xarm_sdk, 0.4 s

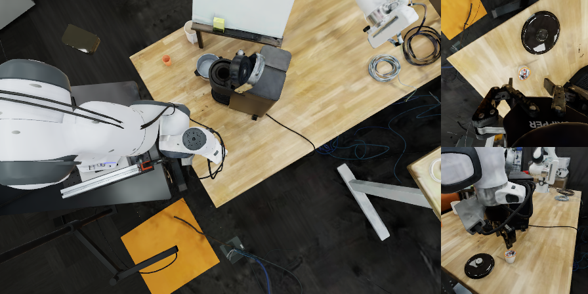R 451 -144 137, 13 -4 -99, 25 97 0, 74. Camera 457 -221 1126, 2 7 -100, 95 -32 0
arm.set_servo_cartesian([451.4, -144.2, 136.7, -179.8, 8.1, 165.7])
arm.set_gripper_position(712)

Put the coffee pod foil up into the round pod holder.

arm.set_servo_cartesian([465.6, -147.0, 108.9, -180.2, 8.9, 165.8])
arm.set_gripper_position(716)
